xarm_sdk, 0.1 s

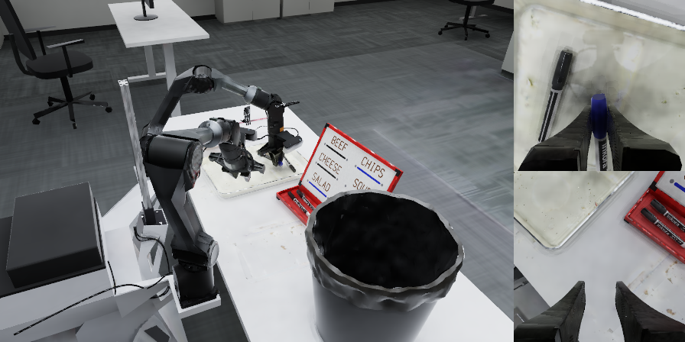R 203 -63 171, 32 33 -89, 71 -70 -1, 31. L 420 155 38, 6 0 -100, -96 -29 -6, 15. Camera -132 -993 840, 32 77 -55, 92 -38 -1
right.set_servo_cartesian([202.7, -62.6, 171.1, -179.3, -27.3, 45.0])
right.set_gripper_position(264)
left.set_servo_cartesian([419.8, 154.7, 38.3, -176.6, -1.0, -73.2])
left.set_gripper_position(127)

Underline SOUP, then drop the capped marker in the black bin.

right.set_servo_cartesian([203.4, -60.7, 170.1, -179.7, -27.8, 45.6])
right.set_gripper_position(273)
left.set_servo_cartesian([392.4, 134.7, 58.5, -182.4, -3.6, -56.1])
left.set_gripper_position(0)
